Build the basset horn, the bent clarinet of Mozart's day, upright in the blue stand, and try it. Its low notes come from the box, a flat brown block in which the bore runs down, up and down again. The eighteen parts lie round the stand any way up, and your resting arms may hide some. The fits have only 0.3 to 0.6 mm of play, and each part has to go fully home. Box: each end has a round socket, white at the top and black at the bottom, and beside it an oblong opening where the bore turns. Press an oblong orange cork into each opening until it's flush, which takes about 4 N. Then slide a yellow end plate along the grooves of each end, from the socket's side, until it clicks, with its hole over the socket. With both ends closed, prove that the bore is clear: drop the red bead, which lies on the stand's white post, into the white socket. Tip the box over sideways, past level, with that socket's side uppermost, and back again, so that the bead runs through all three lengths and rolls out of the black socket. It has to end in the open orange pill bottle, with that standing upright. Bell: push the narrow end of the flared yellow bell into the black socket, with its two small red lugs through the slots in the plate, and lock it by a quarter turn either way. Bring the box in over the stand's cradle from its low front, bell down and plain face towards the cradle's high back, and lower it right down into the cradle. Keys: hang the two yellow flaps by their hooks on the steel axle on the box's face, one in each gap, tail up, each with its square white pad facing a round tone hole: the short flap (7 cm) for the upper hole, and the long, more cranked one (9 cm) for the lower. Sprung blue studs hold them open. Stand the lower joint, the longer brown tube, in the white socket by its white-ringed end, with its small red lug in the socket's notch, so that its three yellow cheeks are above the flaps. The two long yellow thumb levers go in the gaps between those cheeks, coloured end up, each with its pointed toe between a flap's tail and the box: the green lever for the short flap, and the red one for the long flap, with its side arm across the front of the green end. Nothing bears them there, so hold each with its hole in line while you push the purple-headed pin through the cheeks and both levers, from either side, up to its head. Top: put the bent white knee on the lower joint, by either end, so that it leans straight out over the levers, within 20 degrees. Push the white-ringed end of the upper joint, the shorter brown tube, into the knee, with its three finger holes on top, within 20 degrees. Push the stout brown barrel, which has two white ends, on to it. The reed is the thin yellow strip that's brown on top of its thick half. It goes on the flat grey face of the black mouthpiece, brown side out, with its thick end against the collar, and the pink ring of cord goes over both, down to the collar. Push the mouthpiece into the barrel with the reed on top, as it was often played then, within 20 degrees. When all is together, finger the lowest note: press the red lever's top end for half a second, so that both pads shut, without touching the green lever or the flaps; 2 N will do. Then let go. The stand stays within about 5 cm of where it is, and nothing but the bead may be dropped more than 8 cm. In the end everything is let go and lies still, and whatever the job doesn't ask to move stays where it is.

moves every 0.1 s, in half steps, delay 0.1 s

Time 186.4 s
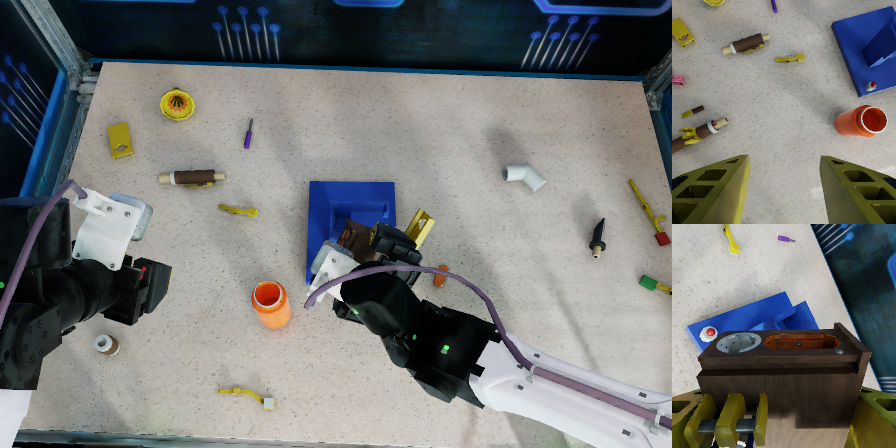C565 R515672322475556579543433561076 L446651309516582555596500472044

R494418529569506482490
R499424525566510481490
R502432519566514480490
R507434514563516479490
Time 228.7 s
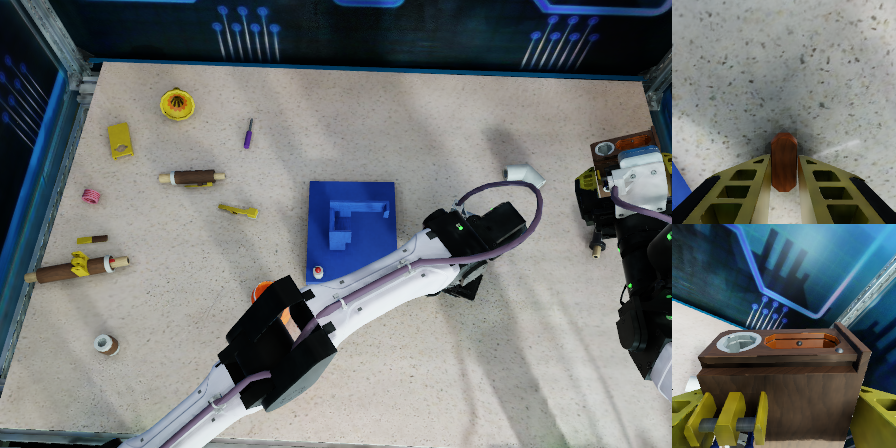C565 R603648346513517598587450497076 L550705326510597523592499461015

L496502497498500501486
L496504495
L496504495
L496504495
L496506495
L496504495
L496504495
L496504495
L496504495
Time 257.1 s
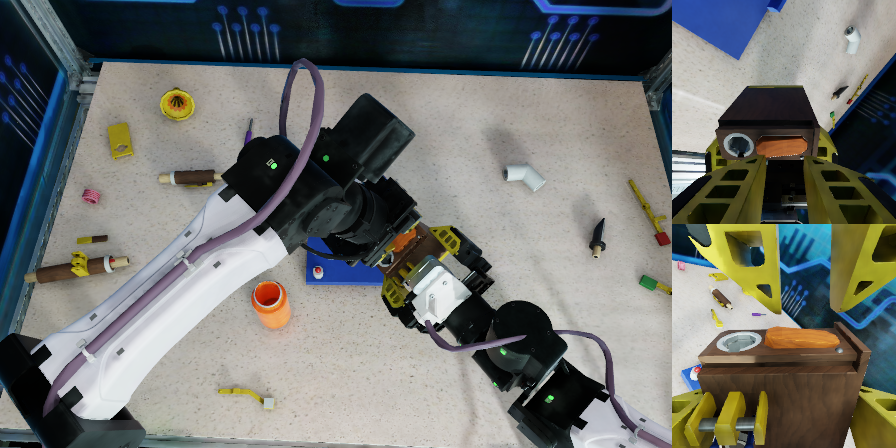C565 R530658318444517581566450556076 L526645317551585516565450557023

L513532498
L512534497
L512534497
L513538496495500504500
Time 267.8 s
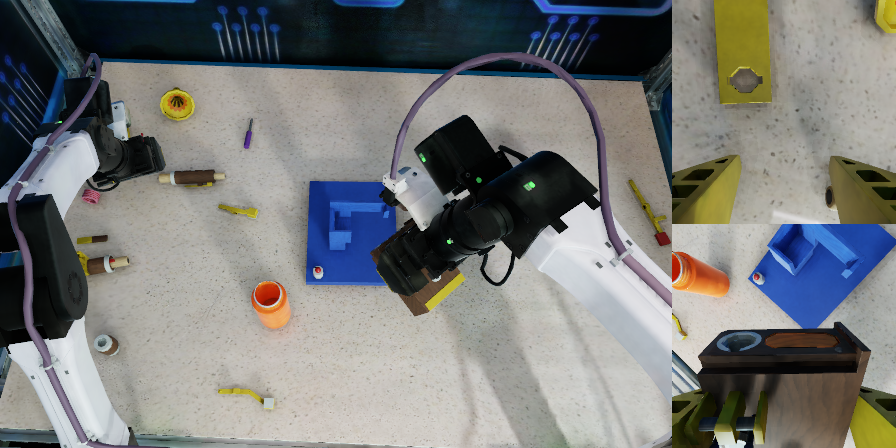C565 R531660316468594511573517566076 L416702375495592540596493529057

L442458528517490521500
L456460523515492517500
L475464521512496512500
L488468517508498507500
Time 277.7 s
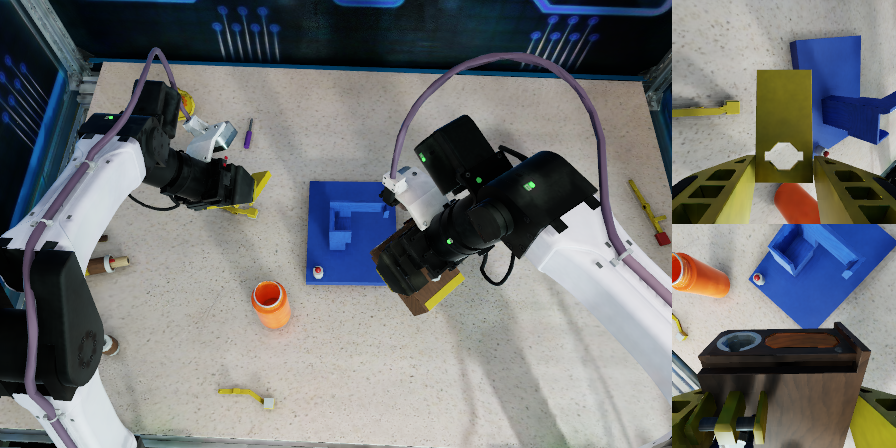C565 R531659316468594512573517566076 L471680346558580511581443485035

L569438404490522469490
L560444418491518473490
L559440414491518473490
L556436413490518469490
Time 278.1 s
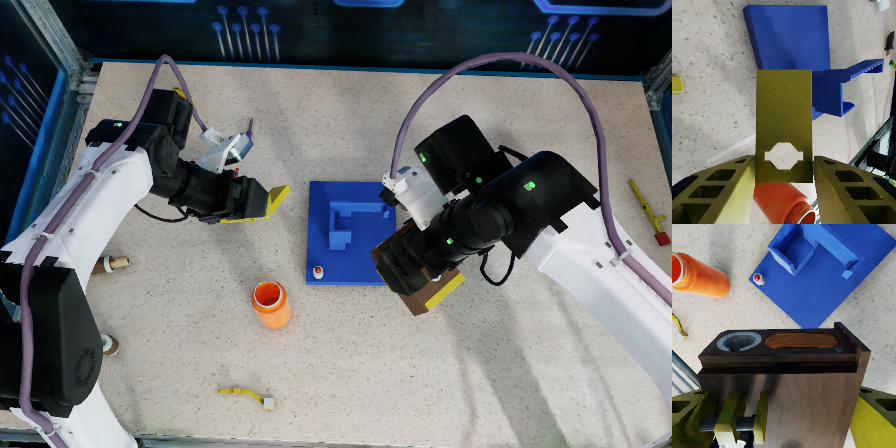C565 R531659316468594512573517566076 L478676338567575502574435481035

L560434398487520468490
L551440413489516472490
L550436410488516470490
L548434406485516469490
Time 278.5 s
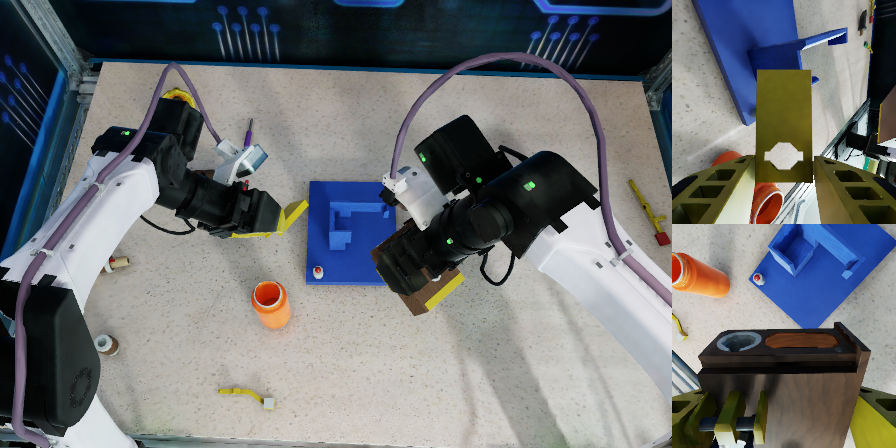C565 R531659316468594512573517566076 L485671330573568494566427480035

L552430395484518466490
L543438410486516471490
L543434409485516469490
L540432403483516468490
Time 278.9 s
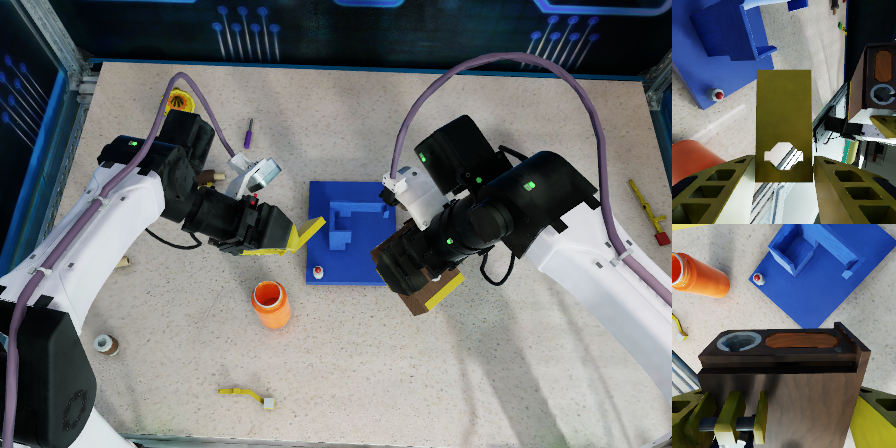C565 R531659316468594512573517566076 L490665321579559486556420480035

L542428393479516466490
L534434408483514470490
L536430409483514468490
L541426405479514466490
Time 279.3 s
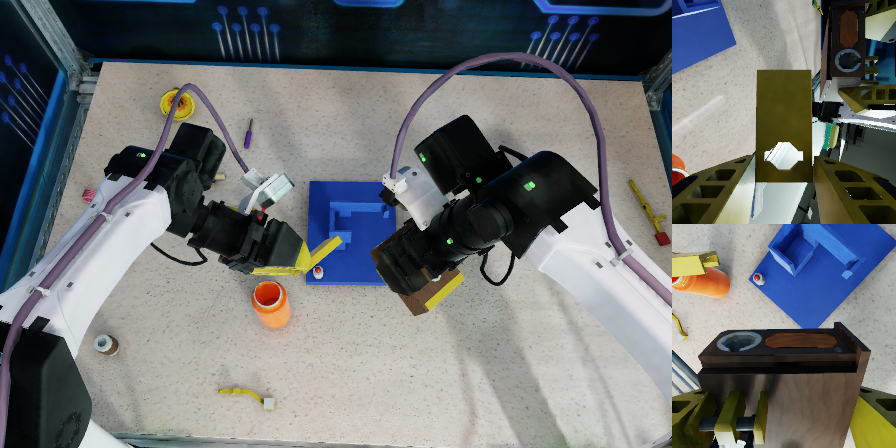C565 R531659316468594512573517566076 L495660311584550477547413483035

L540438421482512471490
L531448445484508477490
L521462470488502484490
L518470482489500487490
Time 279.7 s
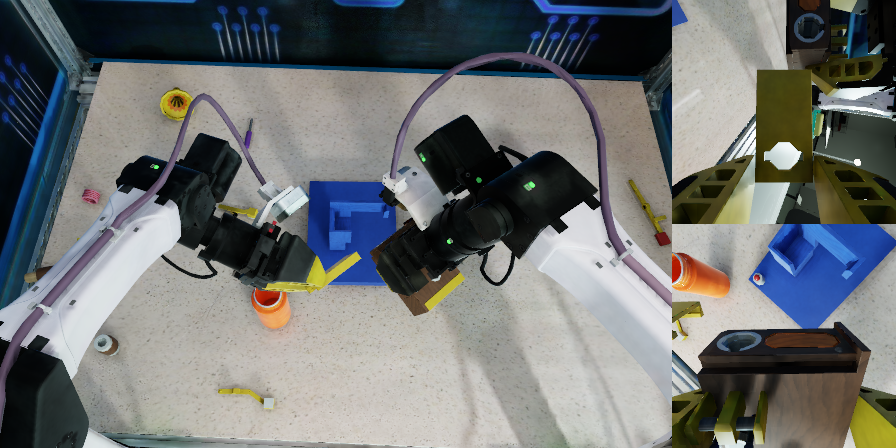C565 R531659316468594512573517566076 L500655304586541470538409484035

L520474486492500488490
L522476490493502490490
L520476490495502489490
L517478490495502489490
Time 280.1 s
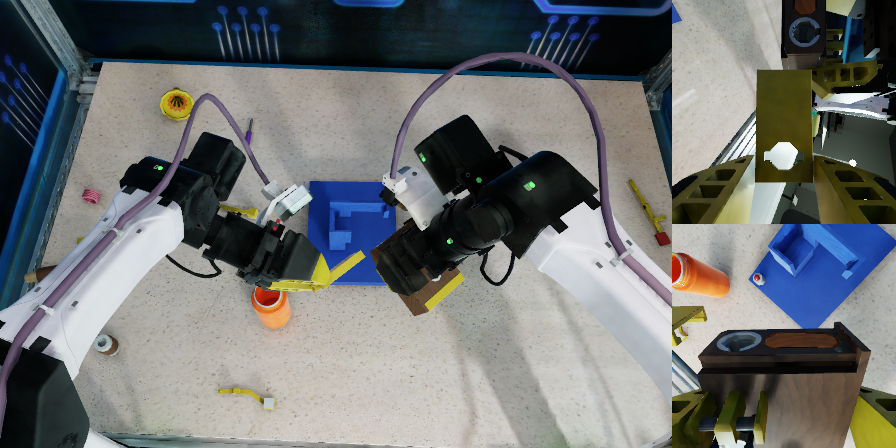C565 R531659316468594512573517566076 L502655305587540470537408486035

L514478491495502489490
L513478489495502489490
L513478489495502489490
L512476488495502489490
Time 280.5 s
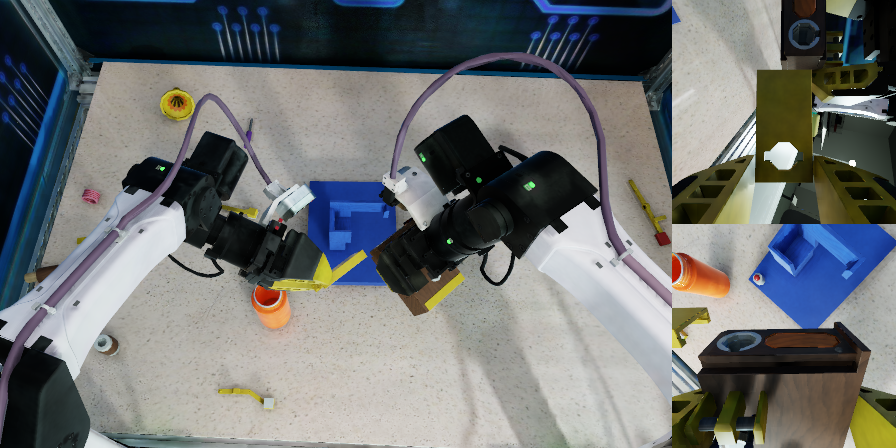C565 R531659316468594512573517566076 L503655305587539470537408487035

L510480489496502491490
L505484493497500495490
L502488495
L500492496
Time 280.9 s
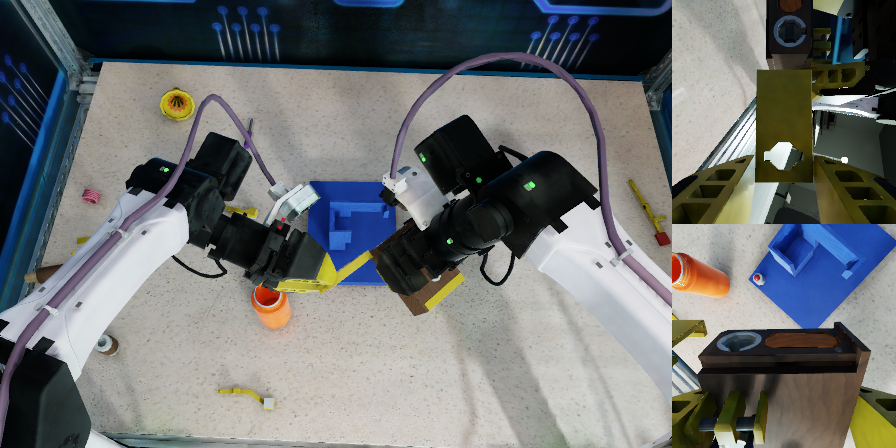C565 R531659316468594512573517566076 L504653304588535468533406489035

L498494496
L498496496
L497496495
L498496496
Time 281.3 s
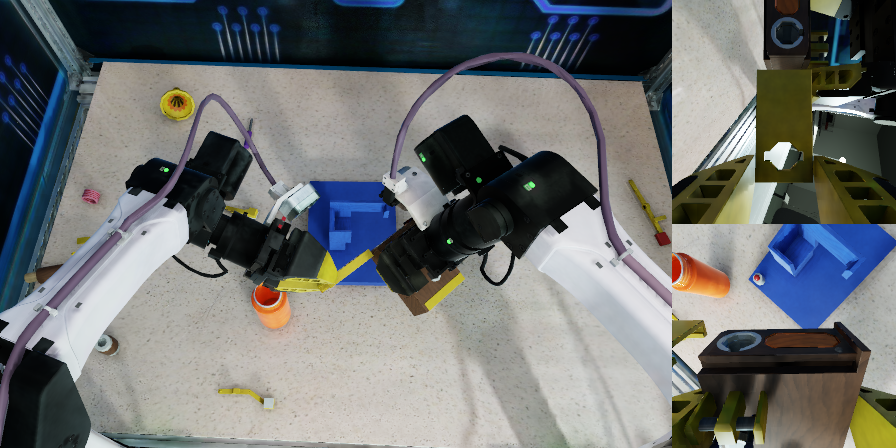C565 R531659316468594512573517566076 L504652304588535468533406489035

L498498496
L499504498
L499506498
L499506498
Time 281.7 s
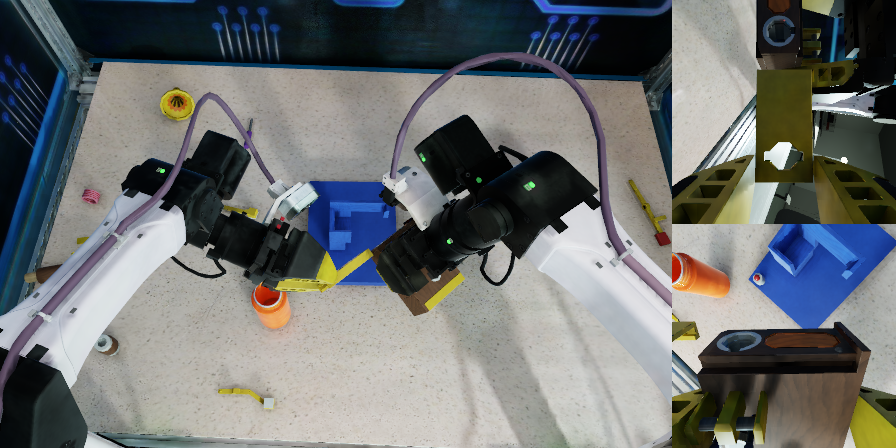C565 R531659316468594512573517566076 L504651304589535469532406488035

L499506498
L499506498
L499504498
L498504501
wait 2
L504502503
L508502507497500499490
L510504511
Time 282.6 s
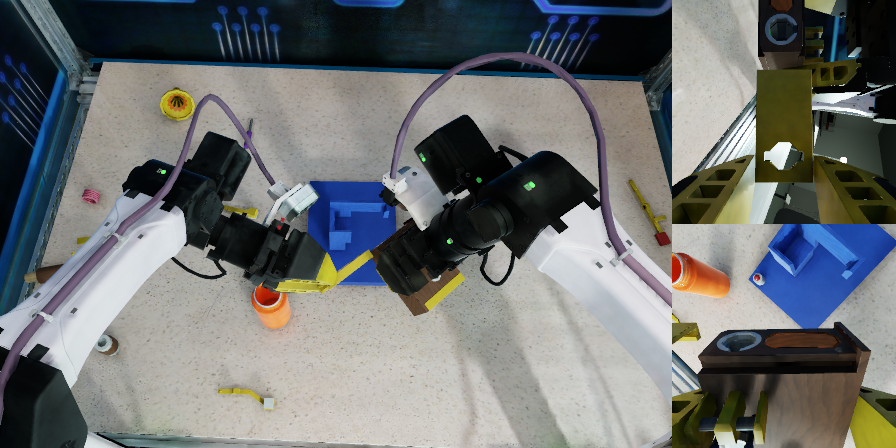C565 R531659316468594512573517566076 L504652303588535469533406489035

L511504514
L512506516
L510506517
L510506517
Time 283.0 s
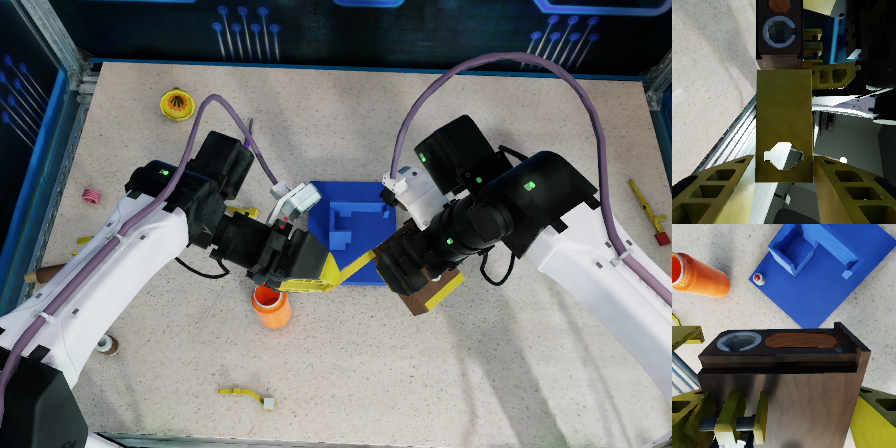C565 R531659316468594512573517566076 L505652304588534469533406489035

L510506517
L511506519
L511508519
L511506519
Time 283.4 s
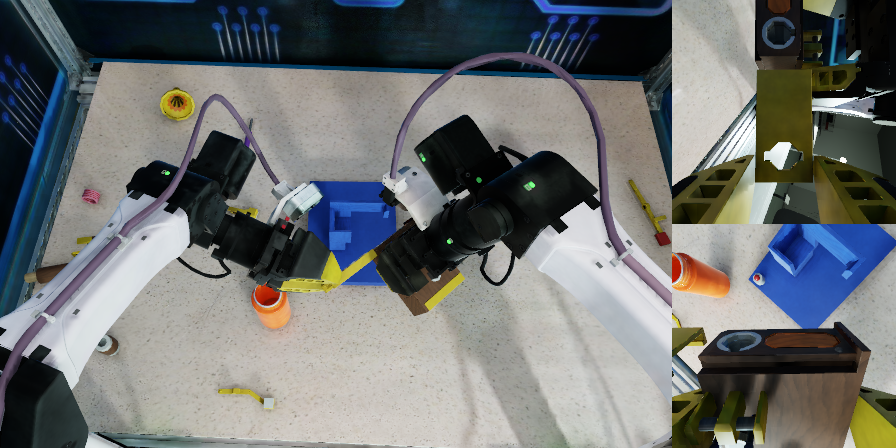C565 R531659316468594512573517566076 L505652304588534469533406489035

L513502518
L509506518
L508510521
L509506518
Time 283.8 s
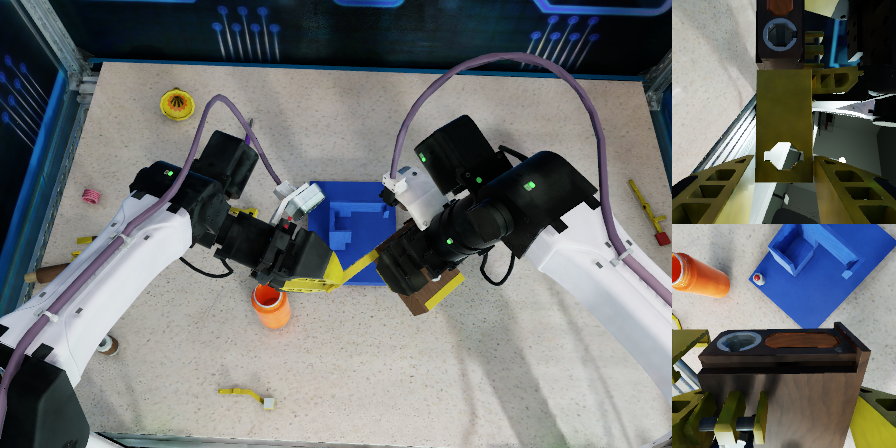C565 R531659316468594512573517566076 L506652304588534468533406490035

L511502514
L510504515
L505508515
L506506513
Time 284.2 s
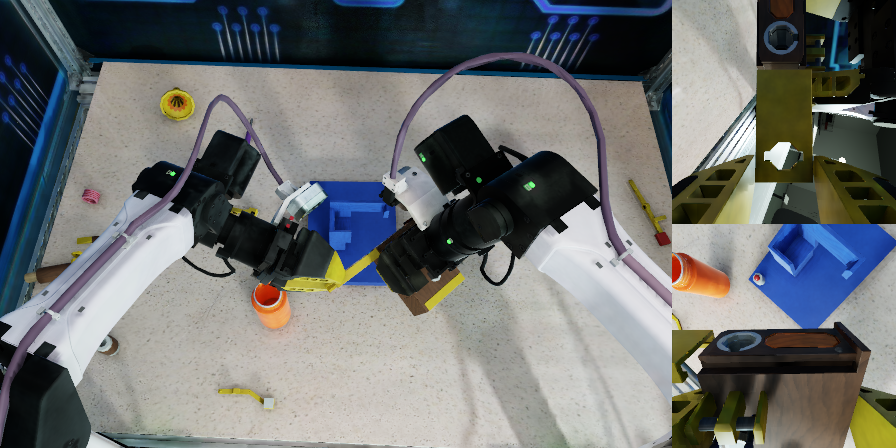C565 R531659316468594512573517566076 L507652304588534468533406490035

L508502512
L506504513
L502506514
L503506516
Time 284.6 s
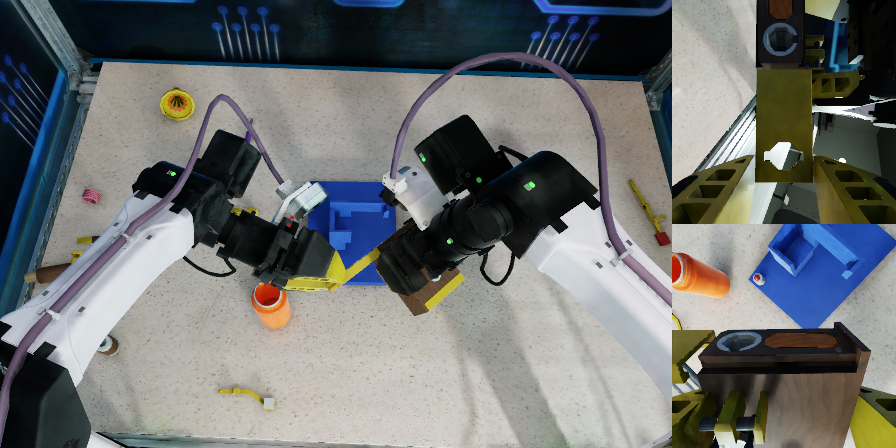C565 R531659316468594512573517566076 L507652304588534468533406490035

L503504516
L504504518
L504504518
L504504518
L504504518
L504504518
L502504514
L502500508
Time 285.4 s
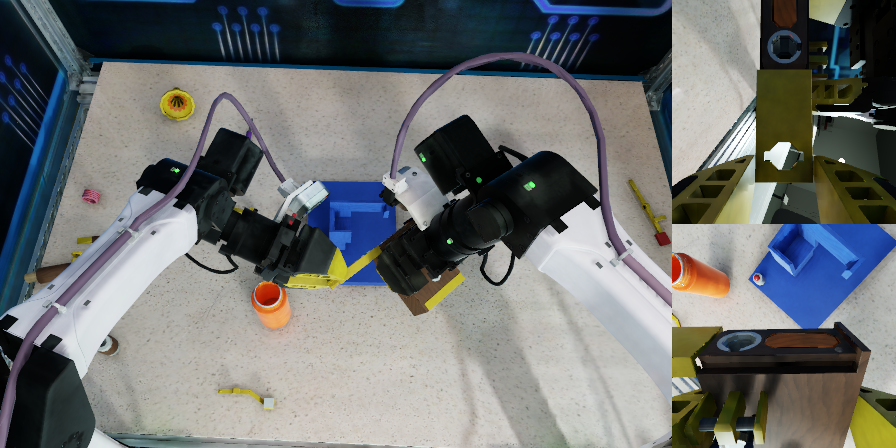C565 R531659316468594512574517566076 L507653306588534468533406490035

L500498504
hold
hold
hold
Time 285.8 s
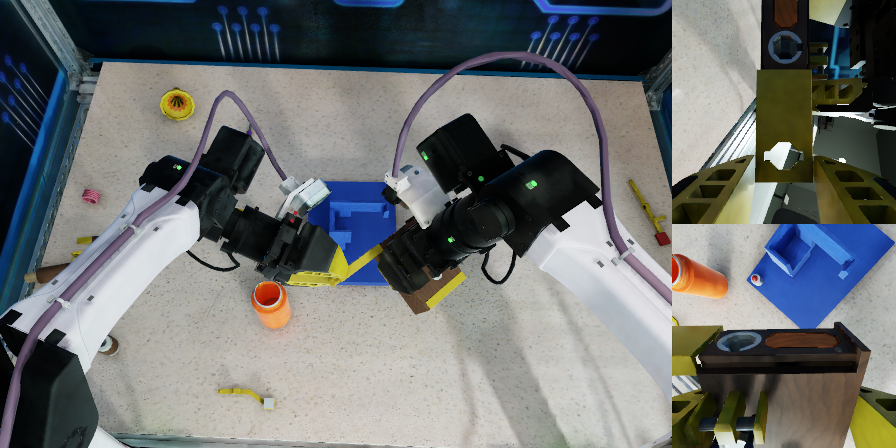C565 R531659317468594512574517565076 L507653306588534468533406490035

hold
L499498503
L496496506
L500496504
L502494504
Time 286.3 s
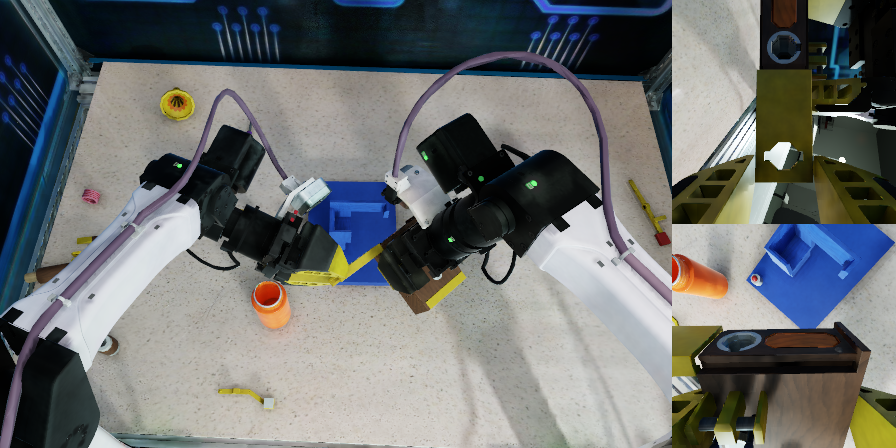C565 R531659317468594512574517565076 L508653306588534467533406490035

L500500504
L498504505
L502500504
L504496500
L503500501
L499504503
L501502502
L505498497
L502500499
L499502503
L498502505
L502500504
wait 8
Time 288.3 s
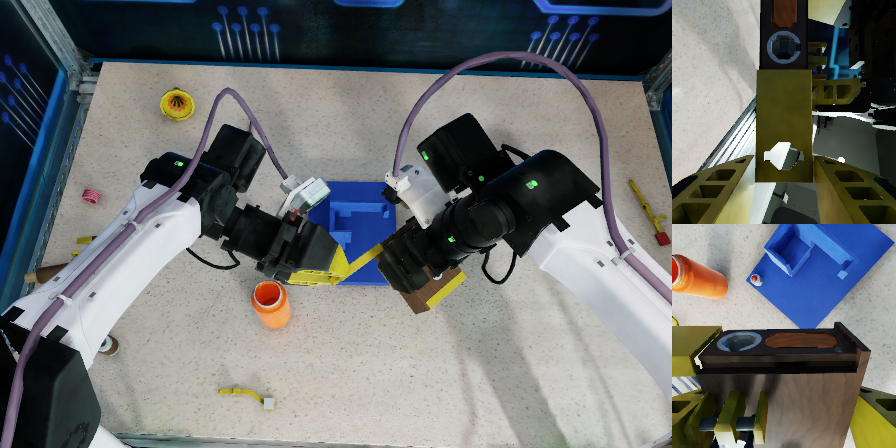C565 R531659317468594512574517565076 L508653306588534467533406490035

hold
hold
hold
hold
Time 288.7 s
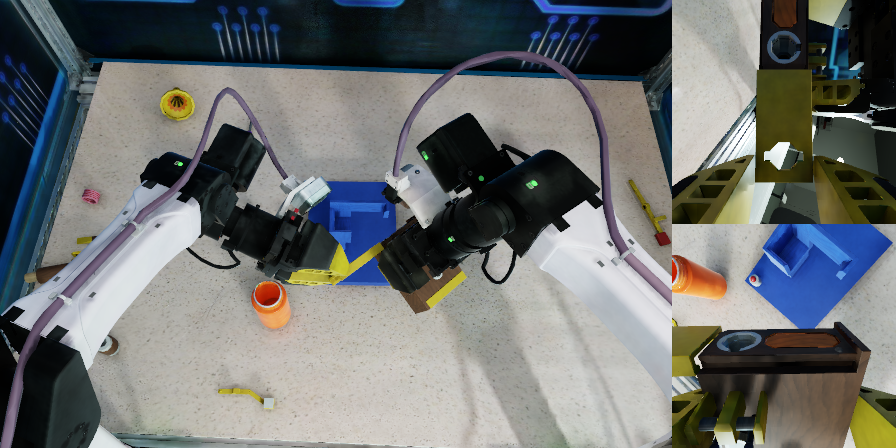C565 R532659317469594513574516565076 L508652307588534467533406491035

L496502497
L490500494
L488500488502502499490
L488500488
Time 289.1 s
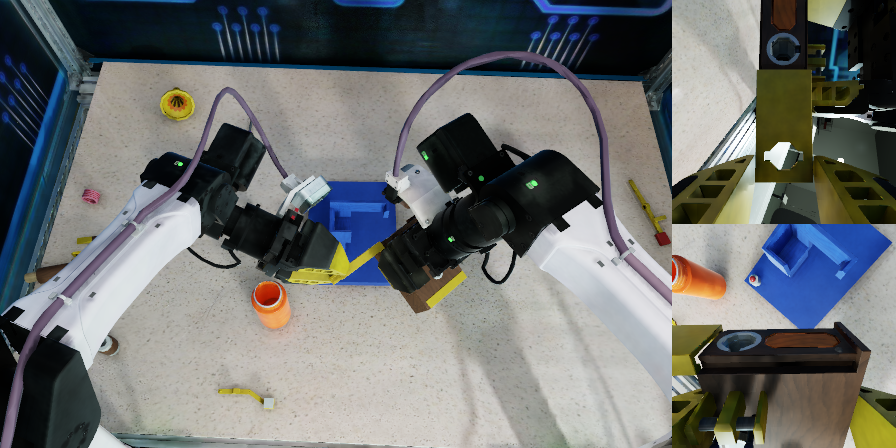C565 R532659317469594513574516565076 L508652307588534468533406490035

L488500488
L488500488
L488500488
L489500487
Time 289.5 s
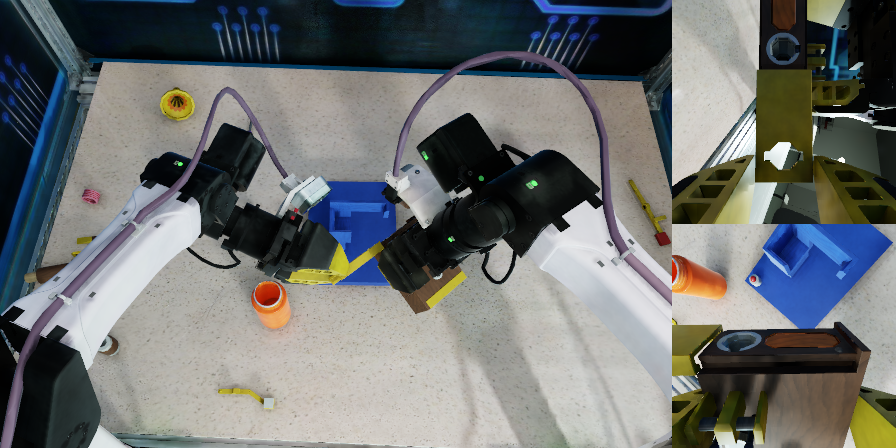C565 R531659317468594512574516565076 L508653307588534468532406489035

L490500489
L493500490
R508502503 L493498490
R509502505 L496498491
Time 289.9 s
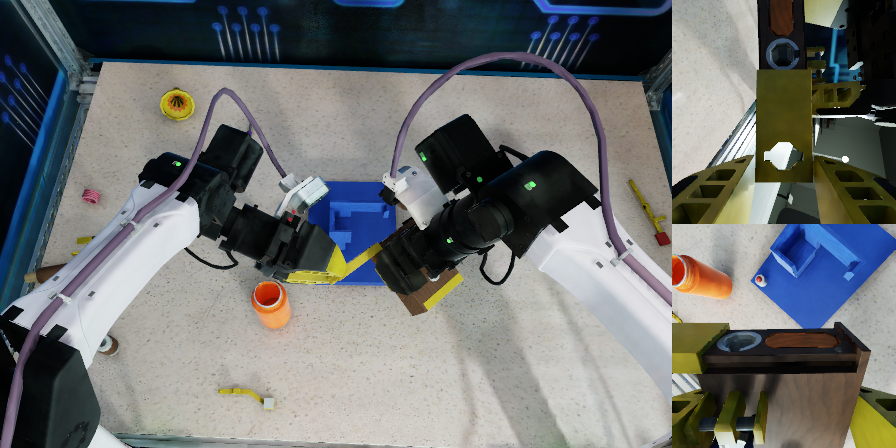C565 R530659316467594511573518566076 L507653307588534468531406487035

R509502505 L497498493
R509502505 L497498493
R509502505 L497498493
R507502505 L499498494
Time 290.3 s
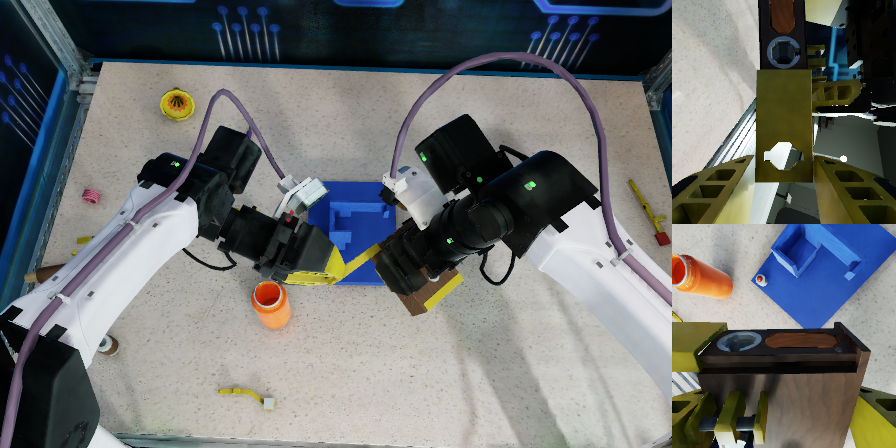C565 R530659316467594511573518566076 L506653306589533467531406488035

R506502504
R505502502
R504502503
R504502503
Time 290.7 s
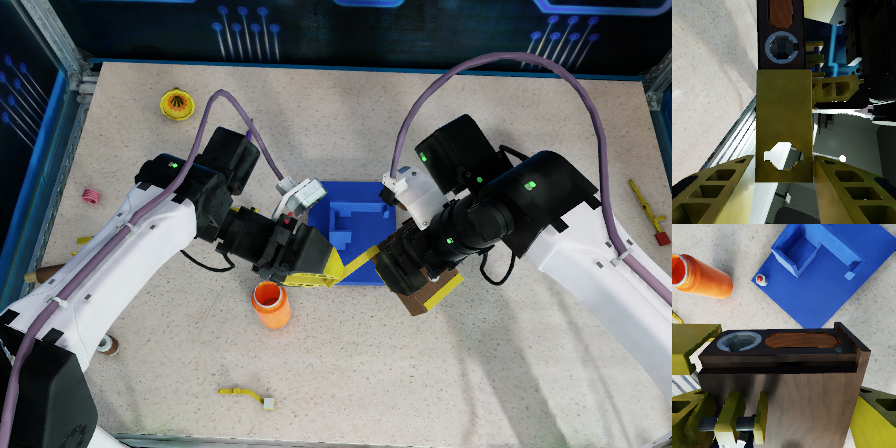C565 R530659316467594511573518566076 L506652306589533467531406488035

R504502503
R504502503
hold
hold
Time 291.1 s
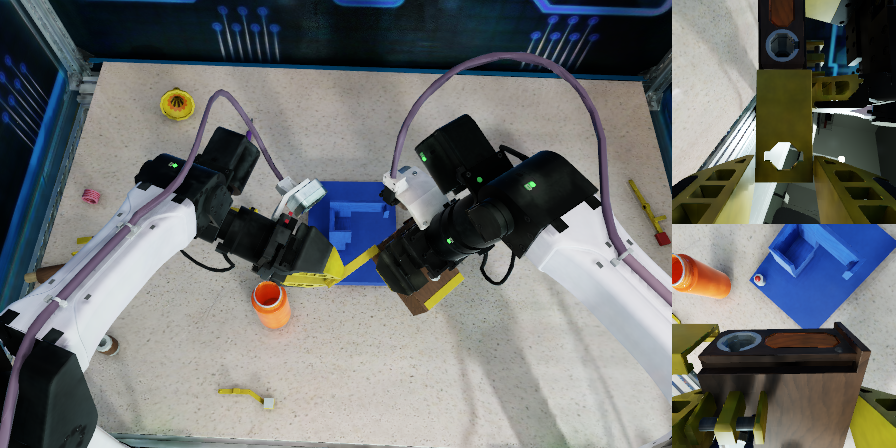C565 R531659316468594512573517566076 L506652306589533467532406489035

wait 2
L499500503501500502490
L499498503500500504490
L502498504
L504498505
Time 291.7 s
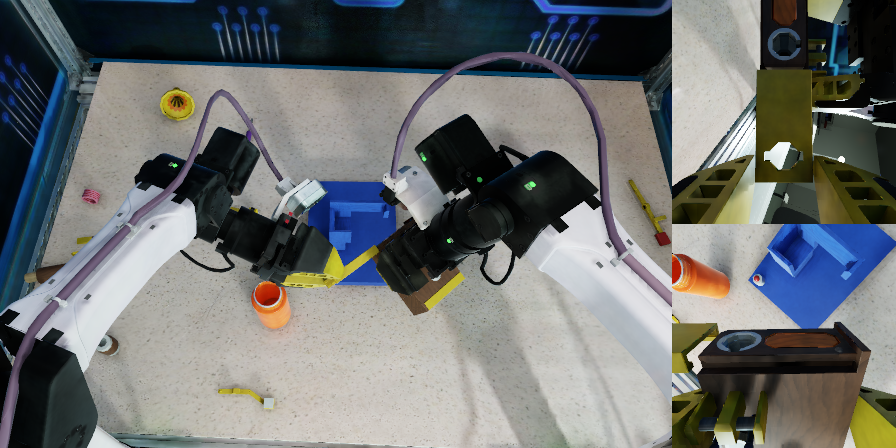C565 R531659316468594512574517566076 L506653306588534467532406490035

L505494506
L505492506
L504494509
L503498510
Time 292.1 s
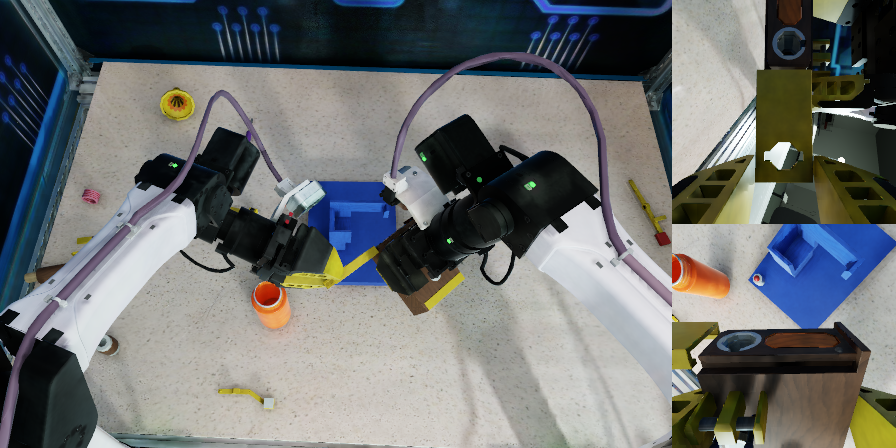C565 R531659316468594512573517566076 L506653306588535468534406491035

L506494508
L509492505
L507496505
L506500508
L507496505
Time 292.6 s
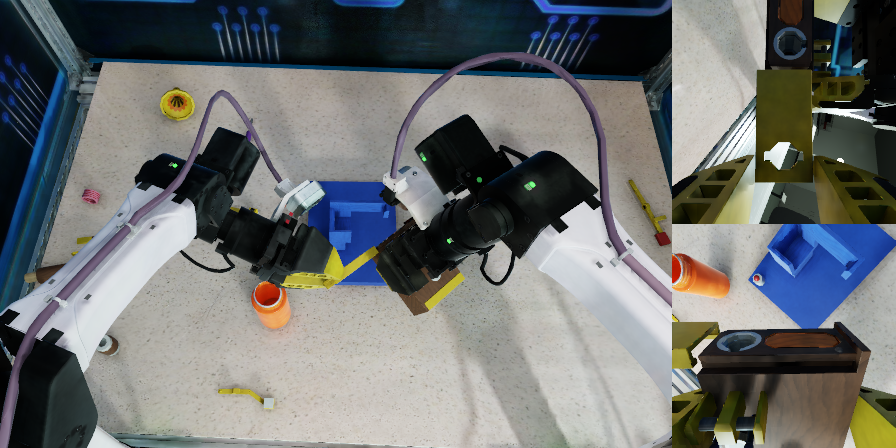C565 R531659316468594512573517566076 L506653305588535468534406492035

L511494504
L507496505
L506496508
L505496511
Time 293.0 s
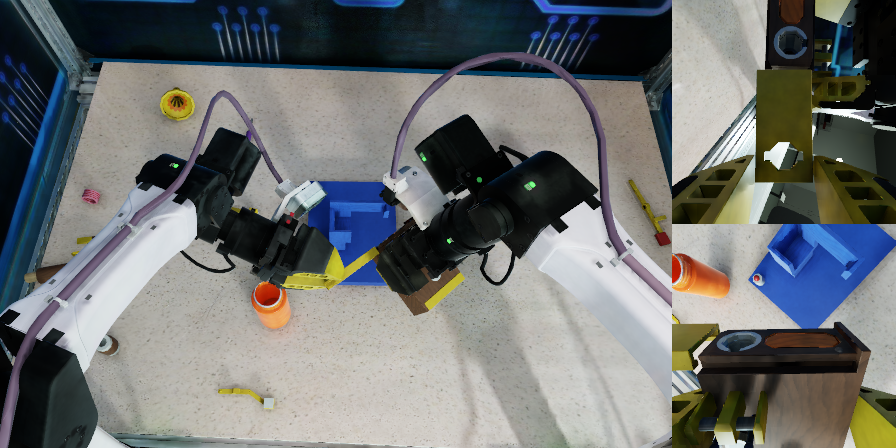C565 R531659316468594512573517566076 L506653305588535467534406492035

L505496511
L505496511
L505494511
L505496511
L505496511
L504498509
L503502505
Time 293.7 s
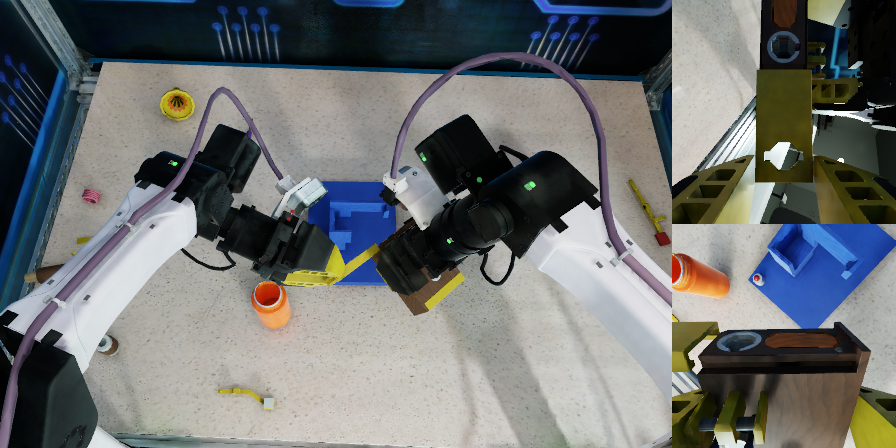C565 R531660316468594512573517566076 L506652306588535468534406491035

L502506504
L502508504
L501508502
L501504502
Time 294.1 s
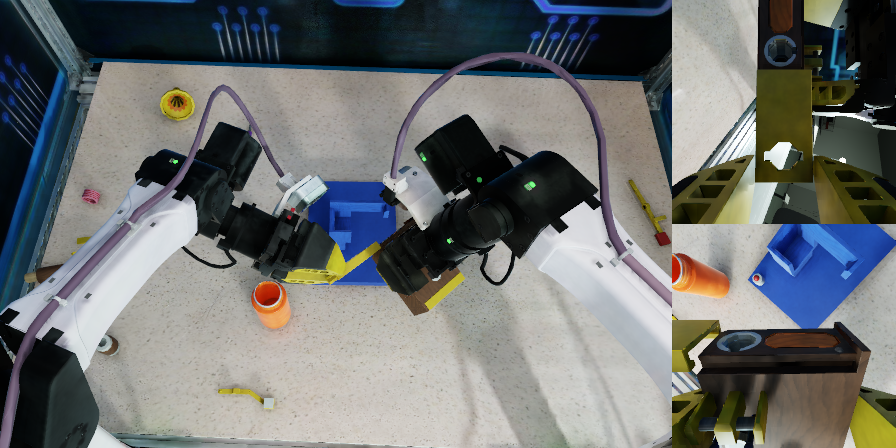C565 R531660316468594512574517566076 L507652307588535468533406489035

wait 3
L496500497
L492500493499498498490
L490500489
L489500486
L490502485
L492500484
L493498486
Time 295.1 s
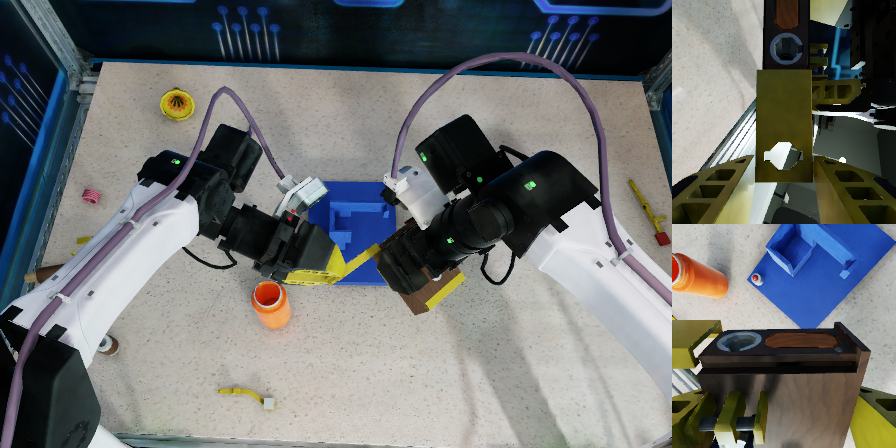C565 R531660317468594512574516566076 L507653306588535467534406490035

L493496486
L492496488
L492496488
L495492489
L497488493505500496490
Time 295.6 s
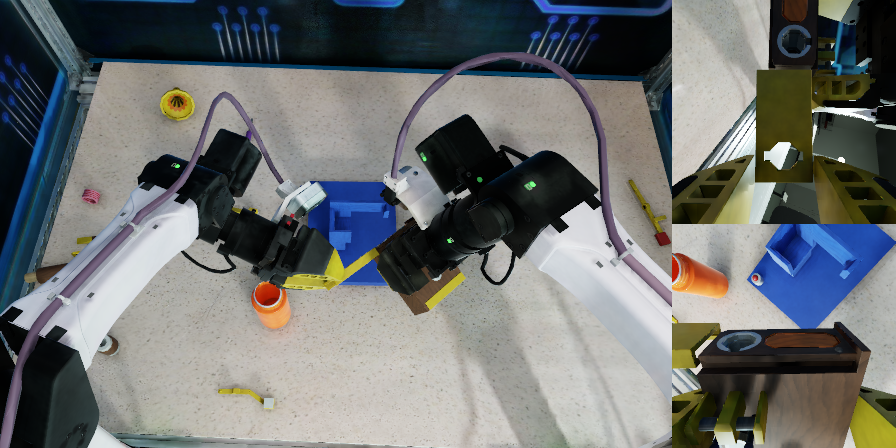C565 R531660317468594512574516566076 L506654305588535467534406491035

L499490498
L498496501
hold
hold
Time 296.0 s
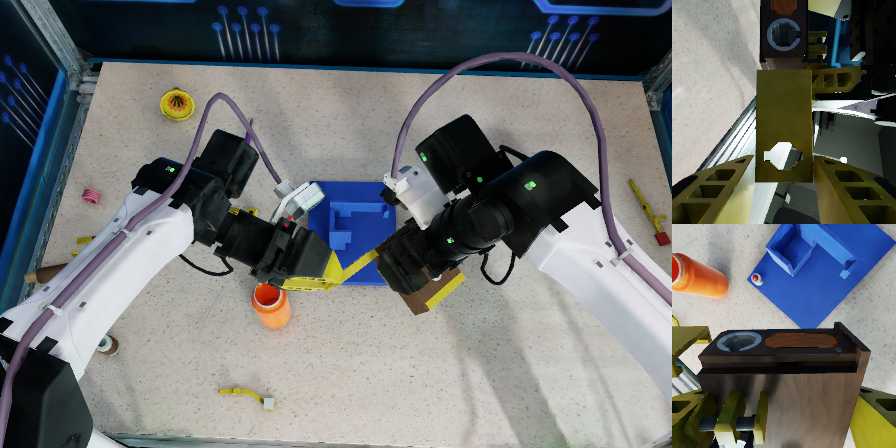C565 R531660317468594512574517566076 L506652304588535468533406489035

L501500506
L503500510
L505500511
L507502510
L510502511
L511502513
L511502513
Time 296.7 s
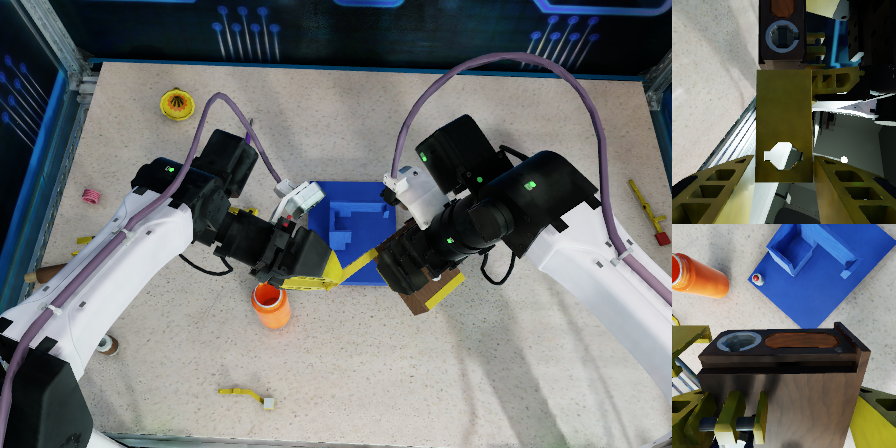C565 R531660316468594512574517566076 L506652305588535468532406488035

L511504510
L511502510
L513500509494500501490
L510504511494500501490
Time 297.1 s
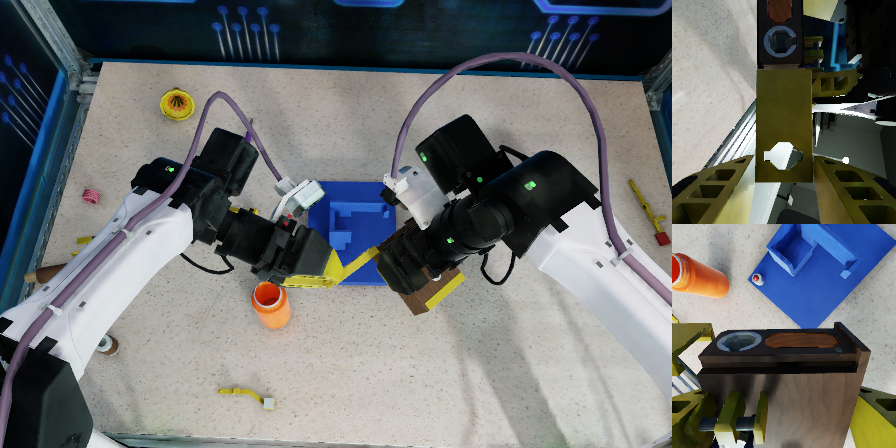C565 R531660316468594512574517566076 L506652305588535469532406487035

L508508512494498501490
L510504511494500501490
L514502506494500501490
L512506506492500502490
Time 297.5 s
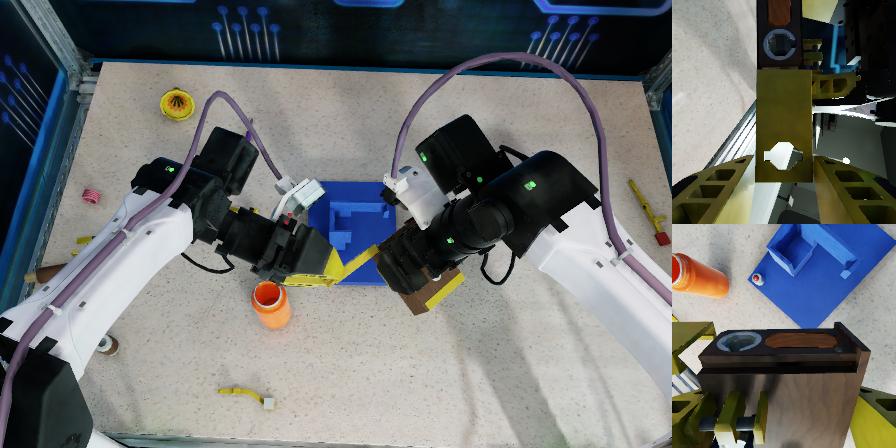C565 R531660316468594512574517566076 L506652306589535469532406487035

L508510507492500502490
L509508505492500502490
L512504501492500502490
L511506504492500502490
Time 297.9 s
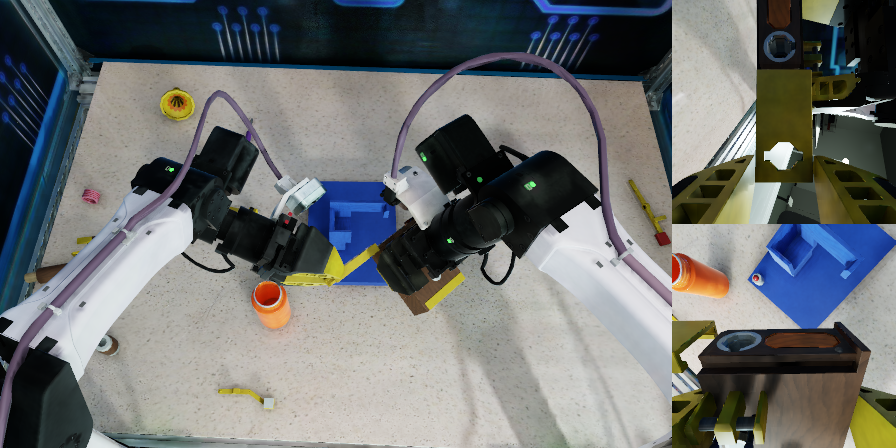C565 R531660316468594512574517566076 L506652306589534469532406487035

L507508505492500502490
L507508505492500502490
L507506505492500502490
L507506505494500501490
L507506505494500501490
L507506505492500502490
L507506505492500502490
L507506505494500501490
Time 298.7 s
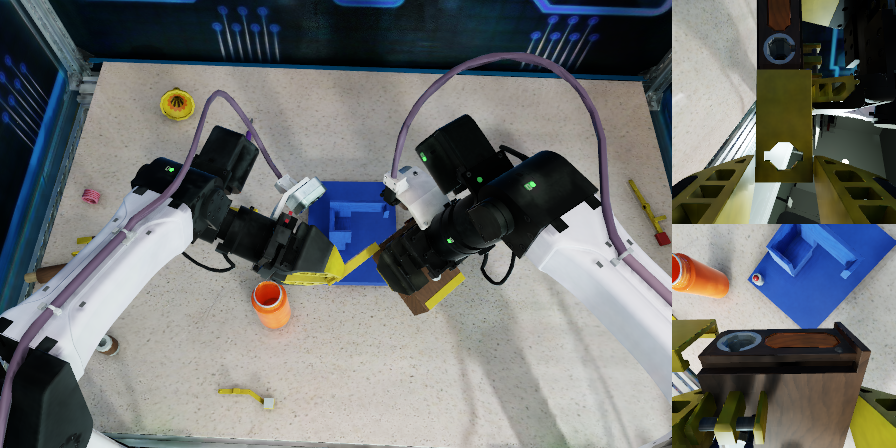C565 R531660316468594512574517566076 L506652306589534470532406488035

L507504505
L506500504
L504498503
L504498503
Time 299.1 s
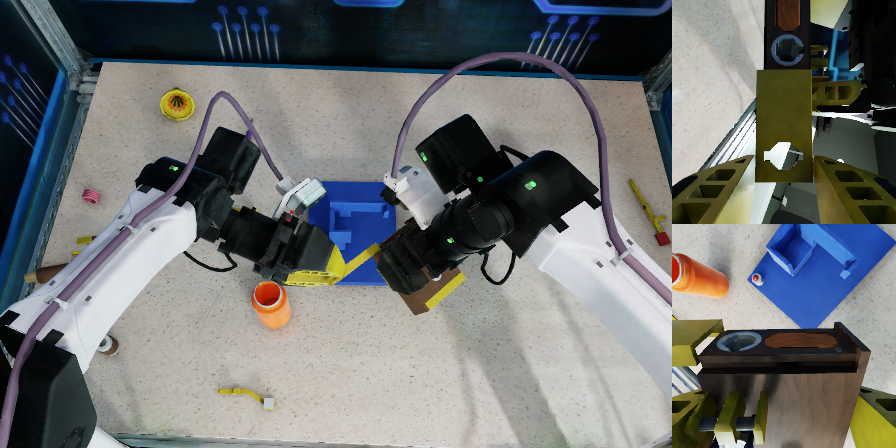C565 R531660317468594512574517565076 L507653307589533469532406491035

L504498503
hold
hold
hold
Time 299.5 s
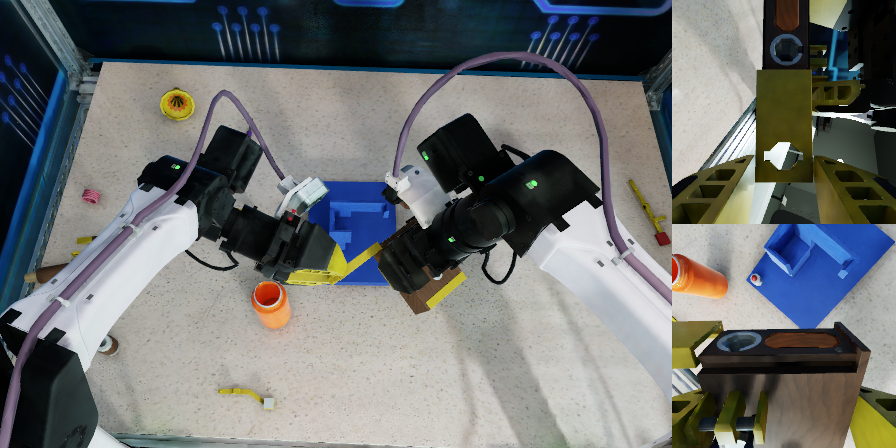C565 R531660317468594512574517565076 L507653307589533468532406491035

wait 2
L501500502
L503498501503502501490
L503496501
L504496500
L500502500
L496506502
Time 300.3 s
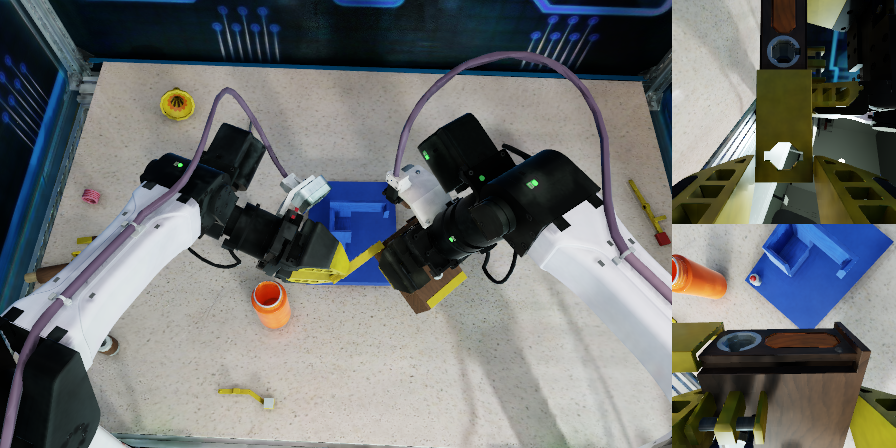C565 R532660317468594512574517565076 L508653307588534468533406490035

L499502498
L502498495
L500500496
L496504497
